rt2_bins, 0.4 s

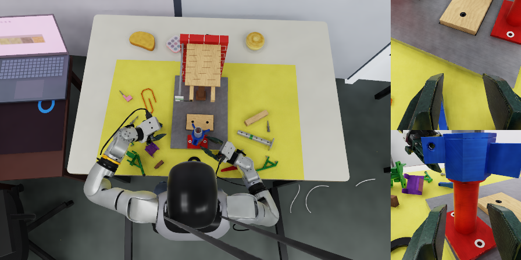R 240 -48 67, 49 87 1, 87 -49 1, 38. L 291 118 70, 35 -68 -64, -92 -40 -8, 38. Camera -5 0 1024, 30 -1 -96, 0 -100 1

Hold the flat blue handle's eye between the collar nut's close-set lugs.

0 128 128 128 128 128 128 129 128 149 118 147 144 148 134
